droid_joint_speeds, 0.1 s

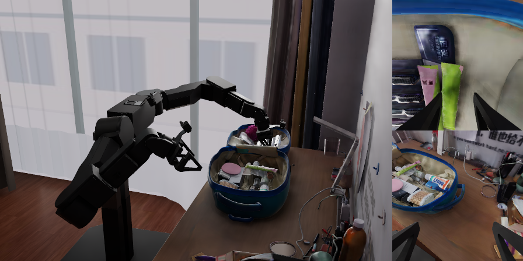R joints -11 69 -25 -122 -88 -1 74, 472 -352 269, 74 40 -54, 48 -88 1, 99. L joints 95 -46 -103 85 106 36 -58, 672 290 87, 31 -6 -95, -1 -100 6, 41. Torso joints 160. Base. Camera 780 -1546 827, -23 91 -34, 97 25 0

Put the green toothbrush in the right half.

[0.00, 0.00, 0.00, 0.00, 0.00, 0.00, 0.00, 0.01, -0.07, 0.00, 0.00, -0.05, 0.00, -0.02, 0.04, 0.58, 0.000, 0.000, 0.000, 0.00]
